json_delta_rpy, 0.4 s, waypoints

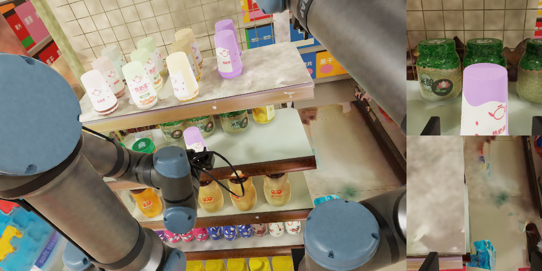R 378 -309 937, 47 -1 -88, 0 -100 2, 88. L 370 95 630, 98 7 -20, 8 -100 0, 88. Camera -287 -150 1231, 75 22 -62, 8 -97 -24

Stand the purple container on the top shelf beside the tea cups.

{"left": {"position": {"x": 72.7, "y": 3.4, "z": -9.5}, "rotation": {"roll": 0.2, "pitch": -1.7, "yaw": 1.7}, "grip": 0.99}}
